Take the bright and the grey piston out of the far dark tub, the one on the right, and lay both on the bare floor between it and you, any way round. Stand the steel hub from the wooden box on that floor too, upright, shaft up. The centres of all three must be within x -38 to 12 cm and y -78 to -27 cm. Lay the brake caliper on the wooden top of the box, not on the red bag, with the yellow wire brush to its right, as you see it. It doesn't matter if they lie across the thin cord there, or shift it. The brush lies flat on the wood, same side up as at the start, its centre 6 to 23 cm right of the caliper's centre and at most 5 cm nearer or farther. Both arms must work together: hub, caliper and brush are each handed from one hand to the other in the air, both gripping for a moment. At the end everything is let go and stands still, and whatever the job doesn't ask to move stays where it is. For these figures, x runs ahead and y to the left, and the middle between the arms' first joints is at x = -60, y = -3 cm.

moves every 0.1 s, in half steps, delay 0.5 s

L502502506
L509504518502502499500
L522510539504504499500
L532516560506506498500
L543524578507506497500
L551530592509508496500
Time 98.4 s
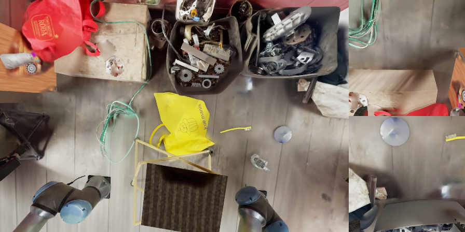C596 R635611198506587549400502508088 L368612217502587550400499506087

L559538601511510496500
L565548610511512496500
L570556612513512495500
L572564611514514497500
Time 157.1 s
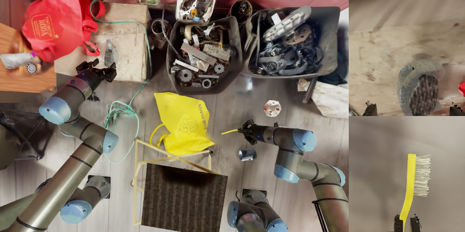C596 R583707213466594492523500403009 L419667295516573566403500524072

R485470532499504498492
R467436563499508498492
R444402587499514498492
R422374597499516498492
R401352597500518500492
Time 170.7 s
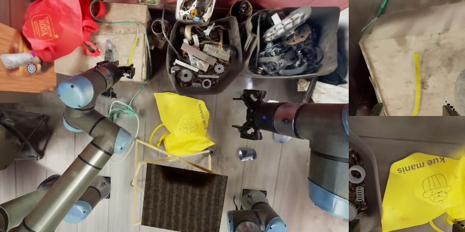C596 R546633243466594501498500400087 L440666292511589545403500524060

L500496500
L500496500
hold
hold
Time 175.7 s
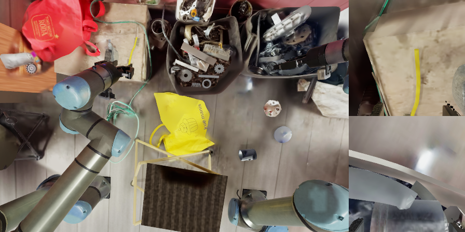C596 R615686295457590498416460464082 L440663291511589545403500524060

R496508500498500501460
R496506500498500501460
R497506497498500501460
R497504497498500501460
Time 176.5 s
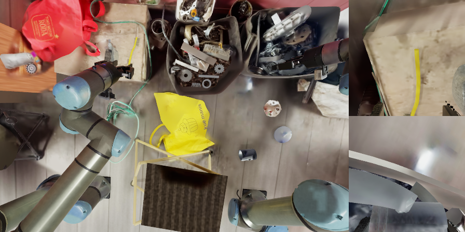C596 R614688295457590498416459464070 L440663291511589545403500524060

R507464502500500494490
R507464502502500493490
R507464502502500493490
R506464500502500493490
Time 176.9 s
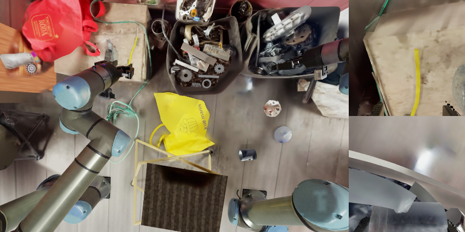C596 R613687295458591497416459465070 L440663291511589545403500524060

R506464500500500494490
R506464500500500494490
R508464499500500494490
R507464497502500493490
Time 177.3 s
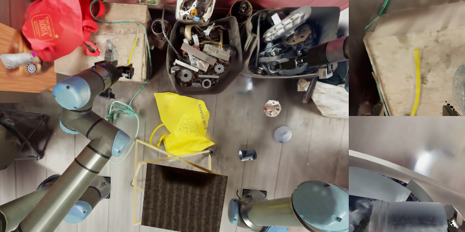C596 R615682295461592496414463465070 L440663291511589545403500524060

R507462495502500493490
R506464493502500493490
R506464493
R506464493500500494490
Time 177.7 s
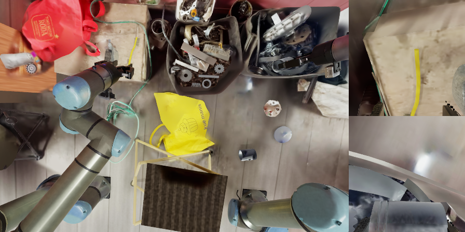C596 R616678295464593496413465465070 L440663291511589545403500524060

R508464493500500494490
R507466491502500493490
R506466489502500493490
R508468486
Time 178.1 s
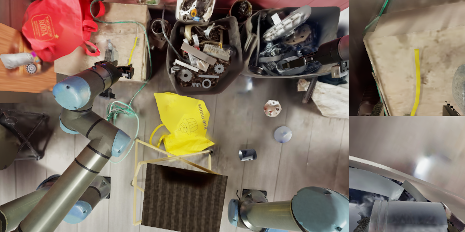C596 R617672293469595496411469465070 L440663291511589545403500524060

R507470484
R507468484
R508470482
R506474478
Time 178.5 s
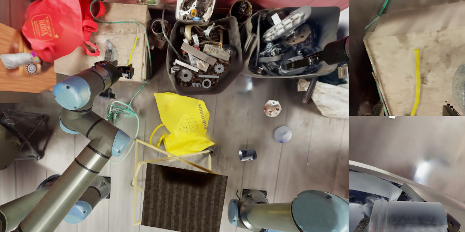C596 R618666292472596496410473465070 L440663291511589545403500524060

R506474478
R506476476
R508476476
R506484483
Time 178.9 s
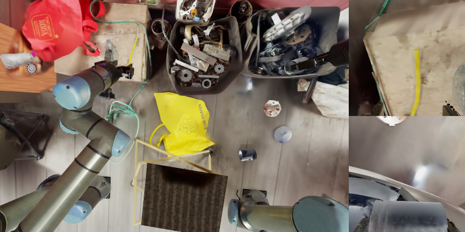C596 R619661289474596496410474465070 L440663291511589545403500524060

R503490492
R502496499
hold
hold
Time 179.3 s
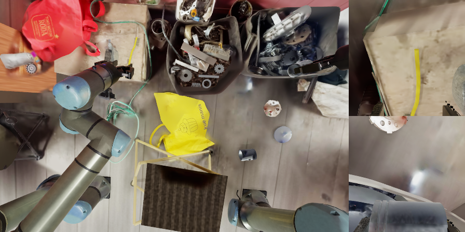C596 R620657285474596496410474465070 L440663291511589545403500524060

R499500498
R492508490503492501490
R480520478506484500490
R466532464508474499490
R454542449509466496490
R447552435511460496490
R441560420513454495490
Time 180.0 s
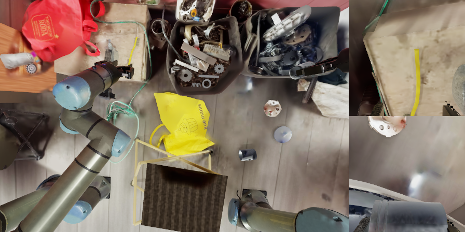C596 R620656284474596496410474465070 L440663291511589545403500524060

R437566406513452495490
R434572393513448495490
R432576381513446495490
R434578371513446495490
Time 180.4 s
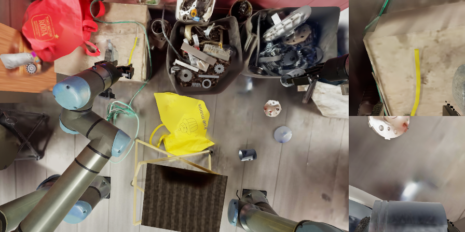C596 R614663276476597497417477448070 L440663291511589545403500524060

R437578366513446495490
R441578362511448496490
R447574364511450496490
R456568371509456496490
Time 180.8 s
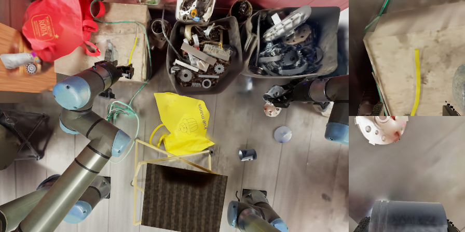C596 R603675258480598498437485424070 L440663291511589545403500524060

R464558385509462496490
R471548404507470497490
R478536427506476498490
R486522454504486499490
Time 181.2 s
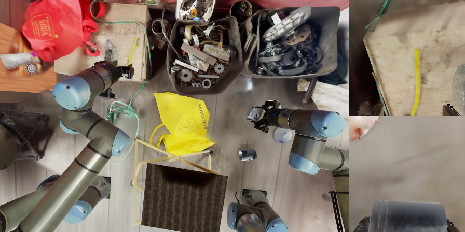C596 R591690233483599499466493406070 L440663291511589545403500524060

R493510481502494499490
R499502496
hold
hold
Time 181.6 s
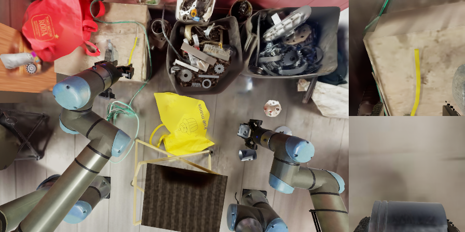C596 R585700213485599501489499401070 L440663291511589545403500524060

hold
R498510501
R498518501
R500526500
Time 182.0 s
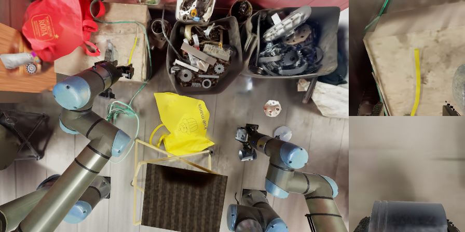C596 R584702209486599501493500400070 L440663291511589545403500524060

R499526498
R499522498
R499518498
R499516498
R499516498
R499512498
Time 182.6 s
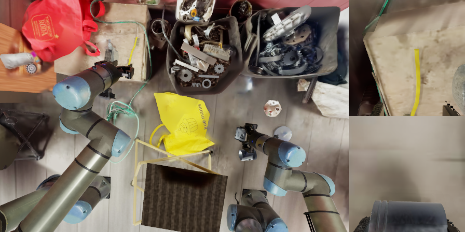C596 R584705209486599502493501400070 L440663291511589545403500524060

R499508498
R500504500498500501518
R500504500498500501518
R500502500500500500518
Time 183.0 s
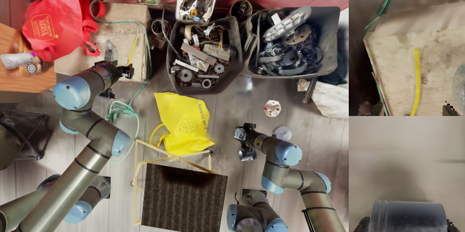C596 R584708209486599502493501400070 L440663291511589545403500524060

R500502500500500500512
R499492498
R500482500
R499474503
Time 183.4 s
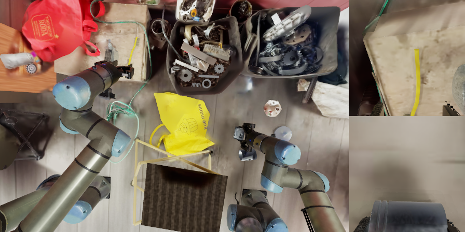C596 R584709209486599501493500400073 L440663291511589545403500524060

R499474503
R500474500
R500474500
R499474503
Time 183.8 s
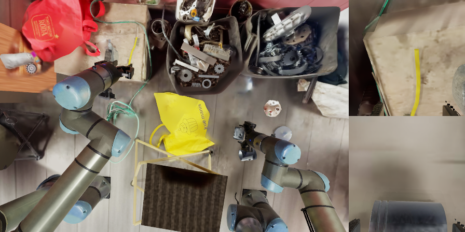C596 R584709208486599501493500400087 L440663291511589545403500524060

R499474503
R499472503
R501470502
R501468502
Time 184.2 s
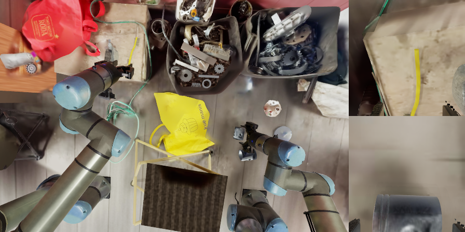C596 R584704208486599501493500400087 L440663291511589545403500524060

R501468502
R501468502
R499470503
R501470502
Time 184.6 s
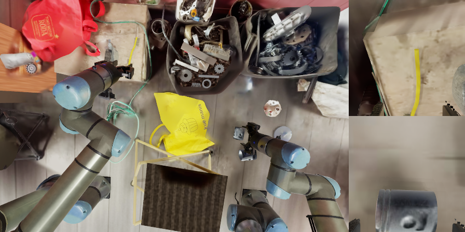C596 R584700208486599501493500400087 L440663291511589545403500524060

R501470502
R501478502
R499490503
hold
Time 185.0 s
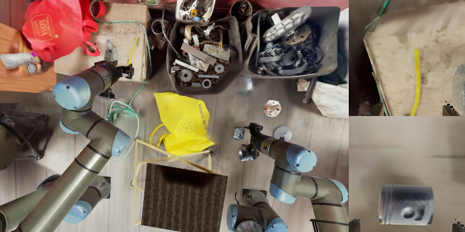C596 R584694209486599500493500400087 L440663291511589545403500524060

hold
hold
hold
hold
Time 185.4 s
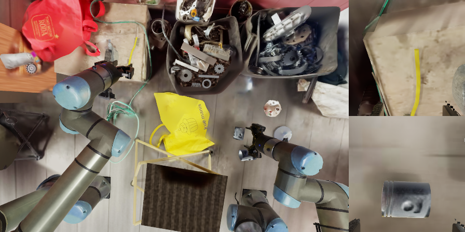C596 R584690209486599501493500400087 L440663291511589545403500524060

hold
hold
hold
hold
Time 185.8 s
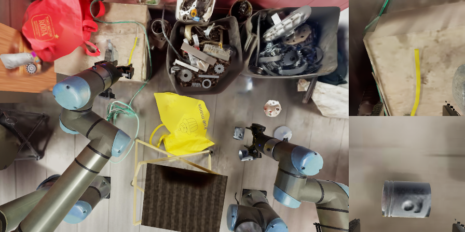C596 R584690209486599501493500400087 L440663291511589545403500524060

hold
hold
hold
hold
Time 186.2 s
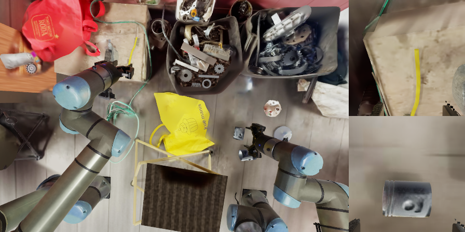C596 R584690209486599501493500400087 L440663291511589545403500524060

done
